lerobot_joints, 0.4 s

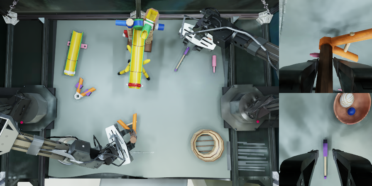R joints -50 9 23 0 57 71, 268 -229 54, 0 0 -100, -50 -86 0, 25. L joints -25 14 19 34 43 106, -111 22 74, 23 -44 -87, 90 44 2, 22. Camera 3 -2 854, 7 0 -100, 0 -100 0
{"right_j1.pos": -50.1, "right_j2.pos": 9.1, "right_j3.pos": 23.1, "right_j4.pos": 0.0, "right_j5.pos": 56.8, "right_j6.pos": 71.4, "right_grip.pos": 41, "left_j1.pos": -24.9, "left_j2.pos": 14.0, "left_j3.pos": 19.2, "left_j4.pos": 34.4, "left_j5.pos": 43.1, "left_j6.pos": 106.1, "left_grip.pos": 37}

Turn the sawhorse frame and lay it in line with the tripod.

{"right_j1.pos": -50.1, "right_j2.pos": 9.1, "right_j3.pos": 23.1, "right_j4.pos": 0.0, "right_j5.pos": 56.8, "right_j6.pos": 71.4, "right_grip.pos": 43, "left_j1.pos": -22.3, "left_j2.pos": 14.0, "left_j3.pos": 18.9, "left_j4.pos": 31.6, "left_j5.pos": 36.3, "left_j6.pos": 119.0, "left_grip.pos": 0}
